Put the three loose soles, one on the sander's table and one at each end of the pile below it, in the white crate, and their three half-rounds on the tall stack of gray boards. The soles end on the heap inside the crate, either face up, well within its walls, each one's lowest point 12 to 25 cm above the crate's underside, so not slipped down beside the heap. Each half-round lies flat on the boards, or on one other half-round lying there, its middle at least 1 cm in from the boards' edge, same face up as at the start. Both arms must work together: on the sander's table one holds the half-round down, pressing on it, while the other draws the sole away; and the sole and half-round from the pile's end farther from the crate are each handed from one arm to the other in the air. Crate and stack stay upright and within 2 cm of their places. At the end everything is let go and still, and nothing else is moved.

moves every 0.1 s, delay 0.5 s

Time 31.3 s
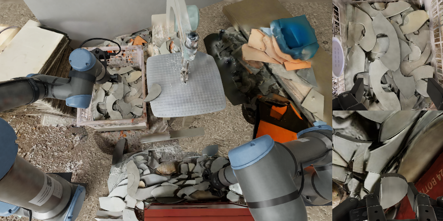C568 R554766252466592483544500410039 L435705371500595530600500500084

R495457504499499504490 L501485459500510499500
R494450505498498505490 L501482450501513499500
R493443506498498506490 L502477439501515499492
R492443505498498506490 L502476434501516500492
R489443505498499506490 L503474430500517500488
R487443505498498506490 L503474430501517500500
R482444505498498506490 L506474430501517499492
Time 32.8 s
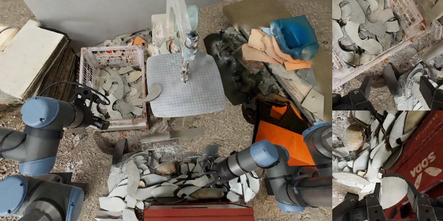C568 R542716256451583476549504413039 L439683311516595527587499451066

R456460500498498506490 L544476445501518499500
R454463499498498506490 L550477449501519500500
R453466499498498506490 L552478452500518499500
R452468499498498506490 L552481458500516500500
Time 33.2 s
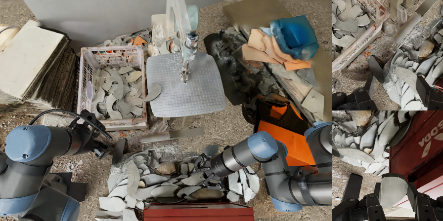C568 R530698257445579472551505414039 L449674287523595523573499431060

R453468499498498505490 L549483463500514500500
R460473499499498504490 L539487472500511500500
R467478499499499504490 L531490478500510500500
R482488500 L516494488500505499500
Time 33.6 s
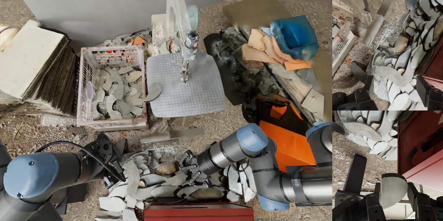C568 R514684257440573469552507415039 L465665267528594518554500416060

R492495500 L508497495
hold
hold
hold
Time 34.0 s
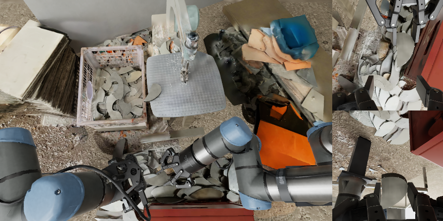C568 R498674256436569466554509416039 L482660255531594513539500408060

hold
L503510502500500501495
L507521504500500501495
L509526504500501501493
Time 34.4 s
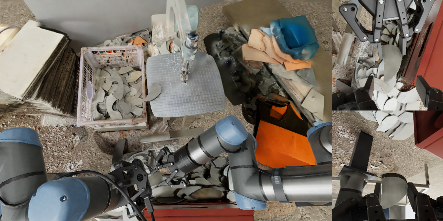C568 R494672256435568466554510416039 L485658252532594512536499407060

L508522503
L506517502
L504516502
L502510501500500500460
L501505500500500500460
L500501500500500500460
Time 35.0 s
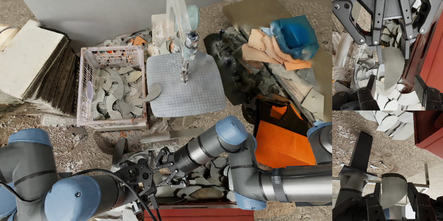C568 R494672256435568466554510416039 L487665254531594512536500407054

L500501500500500500463
L500501499500500500468
L500501499500500500468
R500499501500500500517 L500500499500500500468
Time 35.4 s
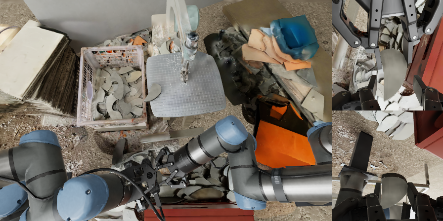C568 R494672256435568466554510416039 L489670254532594512535500406045

R500498501500500500517
R500498501500500500517
R500499501501500500513
hold
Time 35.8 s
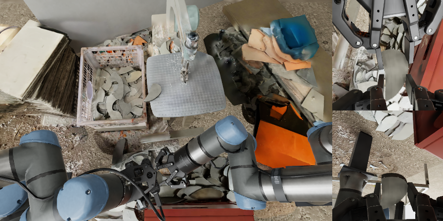C568 R494672256435568466554509416039 L489670254531594512536500407031

hold
hold
hold
hold
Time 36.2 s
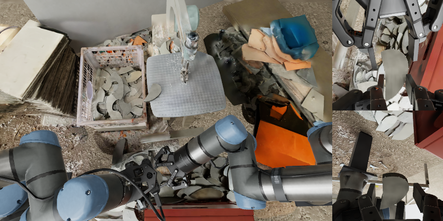C568 R494672256435568466554509416055 L489670254531594512536500407031

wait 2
R510496505
R519492511
R534488515 L489501507500497500490
R541486515 L478501514500495500490
R547486510 L460501525500490500490
R547487506 L452501530500488500490
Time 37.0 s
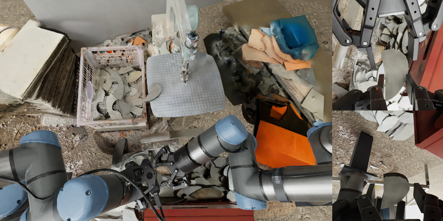C568 R495671257435568466554510416056 L488670254531594512536500407031

R542490502 L441501537500485500490
R536491502 L437502540500484500490
R520496501 L434502542501483500490
R509499501 L435503543501483500490
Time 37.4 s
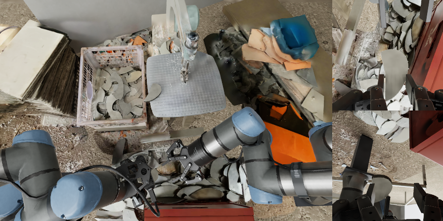C568 R506667261435568466554510416056 L483670257531594513540500408031

R501502501 L436504543500484500490
L436504544500484499490
L436504544501485499490
L436504545503486499490
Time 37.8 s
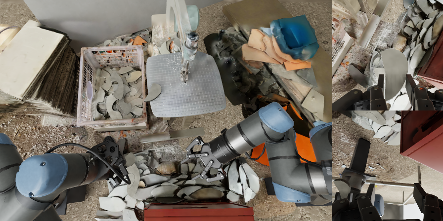C568 R521663262435568466554510416056 L462670271528594519556500417031

L437505546504488499490
L437505547506489498490
L437506547506490498490
L437506547506490498490
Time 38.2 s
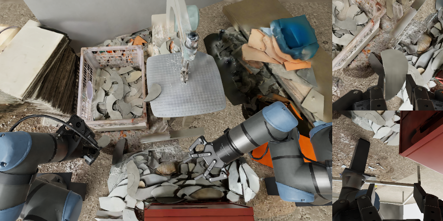C568 R522662262435568466554510416056 L439672287524594524572500430032

L438507547505490499490
L439507547505490498490
L440507548505490498490
L440507548505490498490
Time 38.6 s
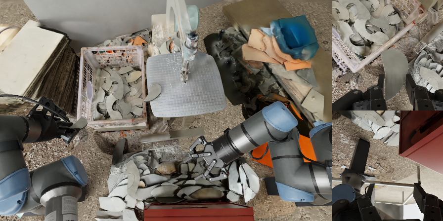C568 R522663262435568466554510416056 L416673304521592533582502443032

L440508548505490498490
L440509548505489498490
L439508549506489498490
L439507549506489498490
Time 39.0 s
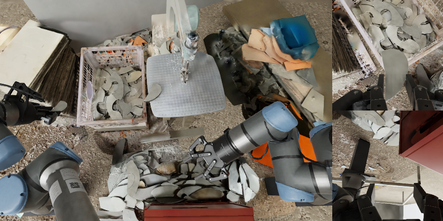C568 R522663262435568466554510416056 L393675322518589542588504454032

L439507549506490498490
L439507549506490498490
L440507549506489498490
L439507549505489498490
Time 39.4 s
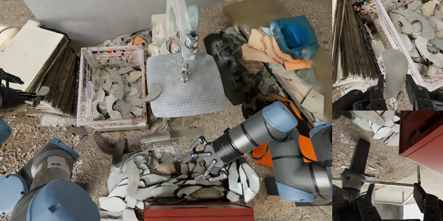C568 R522663262435568466554510416056 L371678340514585550594505466032

L440507549505489498490
L439508549505490498490
L441511547506490498490
L441515547505491498490
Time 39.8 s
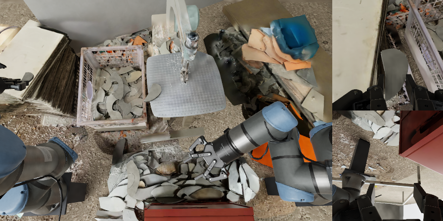C568 R522663262435568466554510416056 L349680359509581558598504479032

L451524539505491498490
L460531531505490498490
L476532518504492499490
L483527512503495499490
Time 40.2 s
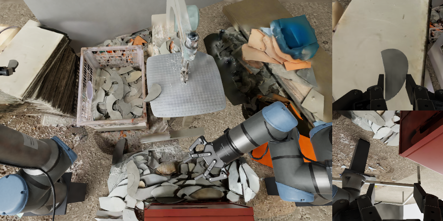C568 R522663262435568466554510416056 L327683377503576564600503493032

L493520505
L496517503
L499510500
L499505500
